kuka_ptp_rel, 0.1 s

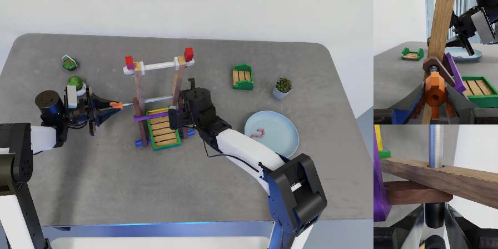R joints 32 109 73 8 15 -82, 499 -61 137, 84 21 -50, 49 12 87, 21. L joints 4 123 62 60 80 3, 444 164 133, 24 -97 -1, -97 -24 1, 21. Camera 3 -1 842, 48 -7 -88, -1 -100 8

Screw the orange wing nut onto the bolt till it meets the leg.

R: GRIP(0.0)
L: PTP_REL {A1 -0.53, A2 0.17, A3 0.29, A4 -0.04, A5 -0.50, A6 -0.06}
L: GRIP(0.0)
